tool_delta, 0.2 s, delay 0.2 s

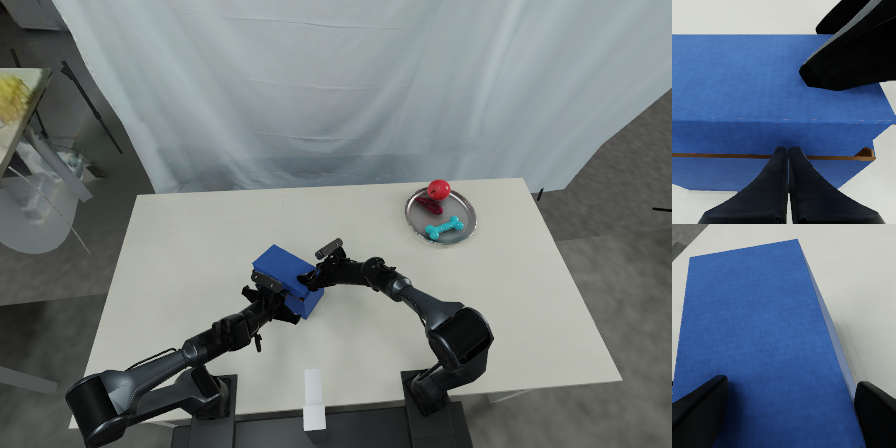R -43 888 432, -73 62 29, 62 41 67, 72. L -114 892 370, 36 66 66, 88 0 -48, 0. Camera 1054, 2 83 56, 100 -3 0

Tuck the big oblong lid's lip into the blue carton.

R502499501501500501499 L502501504500499500500
